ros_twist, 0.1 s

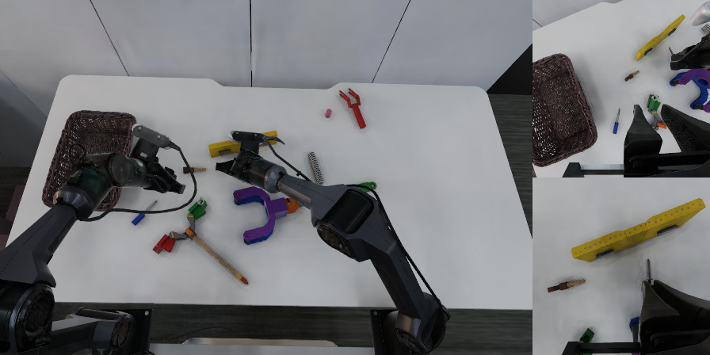R 402 37 42, 40 1 -92, -7 -100 -5, 11. L 326 230 172, 38 -18 -91, -42 -91 0, 37. Camera -9 15 903, 41 -3 -91, -1 -100 3

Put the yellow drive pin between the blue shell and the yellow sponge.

right_twist: {linear: {x: -0.004, y: 0.001, z: -0.004}, angular: {x: 0.00, y: 0.00, z: 0.00}}
right_gripper: {position: 0.000}
left_twist: {linear: {x: 0.000, y: 0.000, z: 0.000}, angular: {x: 0.00, y: 0.00, z: 0.00}}
left_gripper: {position: 0.036}
